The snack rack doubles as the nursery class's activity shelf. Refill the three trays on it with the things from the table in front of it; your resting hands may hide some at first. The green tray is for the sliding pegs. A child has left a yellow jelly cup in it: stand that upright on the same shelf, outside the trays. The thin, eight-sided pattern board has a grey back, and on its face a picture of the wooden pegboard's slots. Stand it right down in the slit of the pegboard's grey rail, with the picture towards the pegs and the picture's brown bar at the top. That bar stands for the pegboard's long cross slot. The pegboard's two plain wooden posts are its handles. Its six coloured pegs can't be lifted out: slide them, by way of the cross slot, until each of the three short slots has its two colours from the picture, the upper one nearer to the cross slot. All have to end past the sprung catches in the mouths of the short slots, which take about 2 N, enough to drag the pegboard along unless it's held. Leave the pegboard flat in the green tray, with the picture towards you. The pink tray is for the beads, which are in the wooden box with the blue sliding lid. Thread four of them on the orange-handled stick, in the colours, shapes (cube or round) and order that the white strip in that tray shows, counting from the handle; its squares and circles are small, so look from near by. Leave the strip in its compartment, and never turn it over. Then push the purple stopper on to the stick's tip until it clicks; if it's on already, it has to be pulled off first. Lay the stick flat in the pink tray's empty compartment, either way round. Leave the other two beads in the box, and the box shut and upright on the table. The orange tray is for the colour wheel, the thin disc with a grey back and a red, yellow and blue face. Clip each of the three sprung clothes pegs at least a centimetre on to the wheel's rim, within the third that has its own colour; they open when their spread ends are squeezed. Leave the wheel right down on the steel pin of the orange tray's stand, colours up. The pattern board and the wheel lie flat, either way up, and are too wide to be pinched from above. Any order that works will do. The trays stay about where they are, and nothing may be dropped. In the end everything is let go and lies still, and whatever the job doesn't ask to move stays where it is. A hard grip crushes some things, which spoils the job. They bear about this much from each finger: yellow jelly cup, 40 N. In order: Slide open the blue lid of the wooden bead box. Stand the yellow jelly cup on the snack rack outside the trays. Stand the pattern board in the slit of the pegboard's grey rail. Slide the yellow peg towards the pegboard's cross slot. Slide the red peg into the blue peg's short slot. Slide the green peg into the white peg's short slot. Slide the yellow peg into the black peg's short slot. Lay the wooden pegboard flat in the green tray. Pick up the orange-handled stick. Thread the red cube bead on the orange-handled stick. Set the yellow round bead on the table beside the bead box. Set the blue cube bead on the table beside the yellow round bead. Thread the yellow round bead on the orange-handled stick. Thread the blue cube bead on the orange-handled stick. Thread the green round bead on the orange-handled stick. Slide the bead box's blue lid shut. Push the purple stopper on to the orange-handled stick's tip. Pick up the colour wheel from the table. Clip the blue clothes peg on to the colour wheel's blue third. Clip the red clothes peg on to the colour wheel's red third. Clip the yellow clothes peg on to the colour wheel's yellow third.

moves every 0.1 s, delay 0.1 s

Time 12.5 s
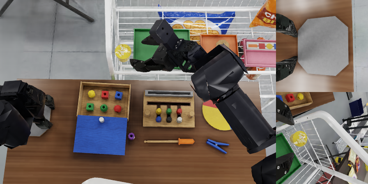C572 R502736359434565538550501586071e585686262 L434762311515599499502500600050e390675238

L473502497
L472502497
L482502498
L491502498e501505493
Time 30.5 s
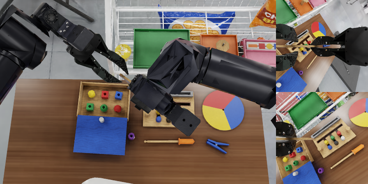C572 R510717318496595531440522423006e583646284 L495708327568564465440521423025e416663272

L495495502499491498507
Re501494501 L500501495496484496507
R506501505496507501494e504493500 L495504491494482496505
R514502511493514502494 L496504490494482496500e466500472
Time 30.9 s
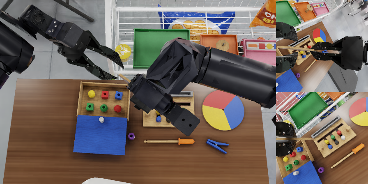C572 R510717318496596529439521424006e584646284 L494705327575561475454521414030e408662267

R512503510494531507494 L497503491494483497500e469499472
R505502504497545511494 L496504490494483497500
R502504496497548512494 L498504489495482496500
R500504494497547513494 L496507487495482497500
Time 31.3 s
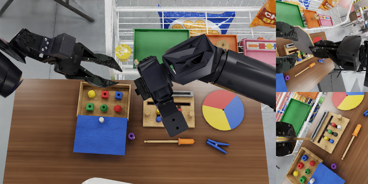C572 R514717322498597526407508463006e590649281 L494706325583555491480516403031e395663256

R499503494497547514494 L497509484495482497500
R499502494497548514494 L497510483495482498500
R499502494497547513494 L497513479495482498500
R498503494497547513494 L498514478496482498500
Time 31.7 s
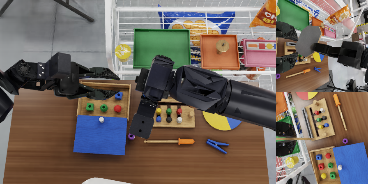C572 R515717321498597525407489535006e596660275 L494708319585551512508510401031e386662244

R496503494497547514494e485515500 L498518474495482499500
R495503494497547514494e479507506 L498519472495481499500
R504502502496534508494 L498521469496481500500
R508504508493521504494 L499524467496482501500
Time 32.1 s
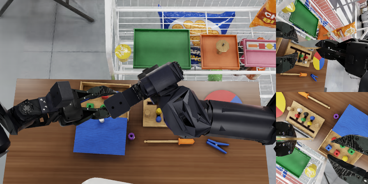C572 R515717320497597523452478585006e591666275 L493714311580550534536505407031e380659232

R514504515492517503494 L500525465496483500500
R513503514492515503494e501486506 L500524465496482500500
R509501510496509502494e502483507 L500517476497490500500
R511499513497509501494 L502515476497491499500
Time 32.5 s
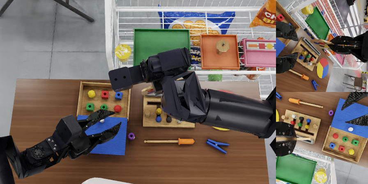C572 R519719323495599512474487596006e589665276 L493722299569552551558502419031e378659224

R512503511495511501494 L498517478498485500500
R509502510496510501494 L502517475497490500500e503513487
R509505509495510502494e500489505 L503508487498497500500e502508492
R511507511494512502494e500488505 L500502497
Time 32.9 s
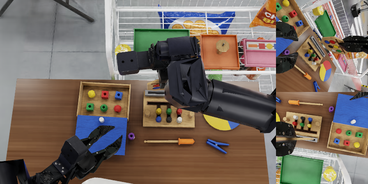C572 R522720327494600505488494599006e589662277 L493728292561553559569500428031e378662220

R512503512497510500494
R506507506499505500494
R502509503499502501494
R502511502e502493502
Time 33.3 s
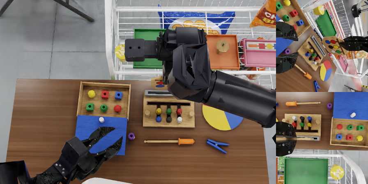C572 R526722330493600501499499600006e589660278 L493728291561553559570500428031e378662220

R502509502e502490503
R505505504501502499494
R504507502
R503509501
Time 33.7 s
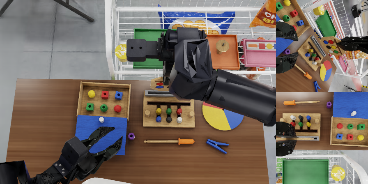C572 R526726330492600500500500600006e589659279 L493728291560553559570500428031e378662220

R502507501500501499494
R501504501e499495502
R501502501e500494502
R502499503
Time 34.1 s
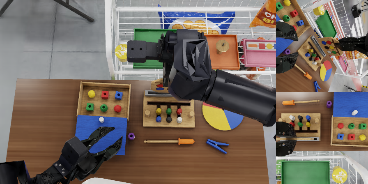C572 R526728330492600499501501600006e589659279 L493728291560553559570500428031e378662220

R502500502
R502501501
hold
hold
hold
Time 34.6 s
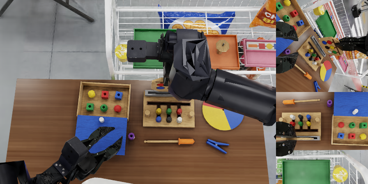C572 R526728330493600500501500600006e589658279 L493728291560553559570500428031e378662220

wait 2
R498503498
R495507496
R495509496
R497507497
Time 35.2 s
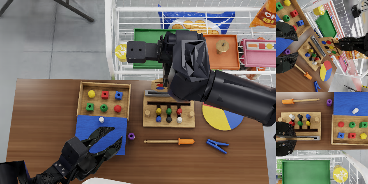C572 R526729330493600501502500600006e588659279 L493728291560553559570500428031e378662220

R499505500
R499505500
R499506500
R499506500
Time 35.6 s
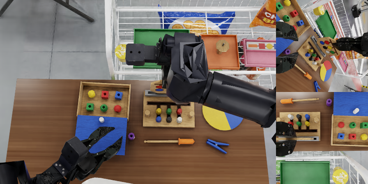C572 R526731330493600500501500600006e588660279 L492728291560553559570500428031e378662220

R499506500
R499507500
R498506500
R498506500
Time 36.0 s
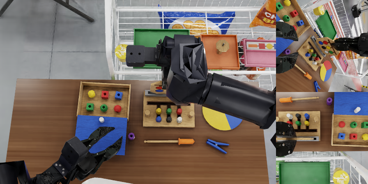C572 R526734330493600500501500600006e588661278 L492728291560553559570500428031e378662220

R498507500
R499505499
R499502499
hold
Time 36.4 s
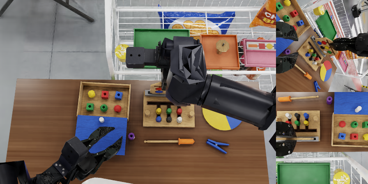C572 R526736329493600500501500600006e587663278 L492728291560553559570500428031e378662220

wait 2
R499501500499501501518
R499502500499501500518
R500501500500500500515
R500499499500500500507
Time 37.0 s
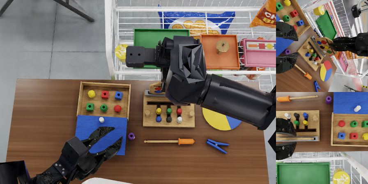C572 R525736330492600500502500600019e587662278 L492728291560553559570500428031e378662220

R502484499500500500505
R503470499
R502473502
R500481492501493500500
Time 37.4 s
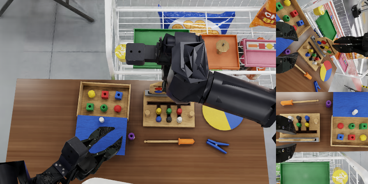C572 R525729329492600500502500600025e589659279 L492728291560553559570500428031e378662220

R499483481501486500500
R498486477501483500500
R497492477501484500500e515485498
R499497486502469500500e520483495
